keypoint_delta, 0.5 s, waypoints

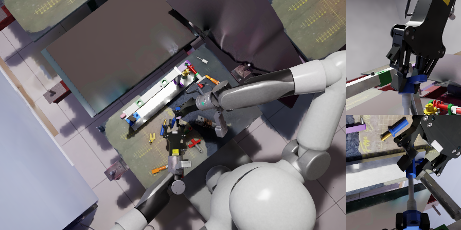R 24 1098 108, -57 82 -10, -57 -48 -67, 21. L 6 1172 65, -2 -4 100, 97 23 3, 23. Camera 1302, 0 100 8, 100 0 0

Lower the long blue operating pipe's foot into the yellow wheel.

R508486535496494505525521526 L502500500497498500505500500
